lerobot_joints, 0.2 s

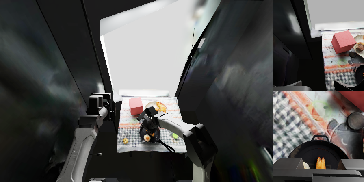R joints 31 114 78 -35 -8 -21, 340 -32 31, 21 29 -93, 81 -59 0, 20. L joints -1 72 72 -41 1 1, 336 244 247, 75 -2 -66, -3 -100 -1, 74. Camera -47 64 853, 70 1 -72, 2 -100 0
{"right_j1.pos": 31.4, "right_j2.pos": 113.6, "right_j3.pos": 78.1, "right_j4.pos": -34.7, "right_j5.pos": -7.7, "right_j6.pos": -20.8, "right_grip.pos": 27, "left_j1.pos": -1.0, "left_j2.pos": 71.7, "left_j3.pos": 71.9, "left_j4.pos": -41.4, "left_j5.pos": 0.8, "left_j6.pos": 1.1, "left_grip.pos": 100}

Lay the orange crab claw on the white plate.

{"right_j1.pos": 31.5, "right_j2.pos": 109.4, "right_j3.pos": 80.7, "right_j4.pos": -39.3, "right_j5.pos": -7.3, "right_j6.pos": -20.8, "right_grip.pos": 19, "left_j1.pos": -1.0, "left_j2.pos": 71.7, "left_j3.pos": 71.9, "left_j4.pos": -41.4, "left_j5.pos": 0.8, "left_j6.pos": 1.1, "left_grip.pos": 100}
